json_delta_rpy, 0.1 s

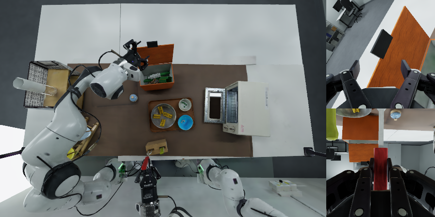R 201 71 297, 91 16 -38, -18 98 0, 22. L 814 90 339, 79 -43 -43, -60 -48 -64, 76. Camera 435 -17 874, 9 0 -100, 0 -100 0

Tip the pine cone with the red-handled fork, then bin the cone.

{"right": {"position": {"x": 0.5, "y": -0.3, "z": -2.3}, "grip": 0.00}, "left": {"position": {"x": -0.4, "y": -0.4, "z": 0.3}, "grip": 0.87}}
